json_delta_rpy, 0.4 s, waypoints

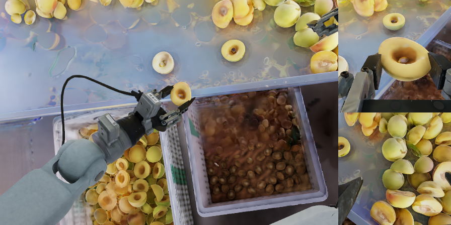R 424 -337 542, 55 14 -82, 24 -97 0, 101. L 428 14 477, 29 -81 -50, -94 -34 -1, 50. Camera 135 -67 1249, 32 17 -93, -39 -88 -29

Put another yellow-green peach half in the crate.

{"left": {"position": {"x": -89.4, "y": -4.2, "z": -54.6}, "rotation": {"roll": 2.2, "pitch": -21.0, "yaw": -12.5}, "grip": 0.45}}
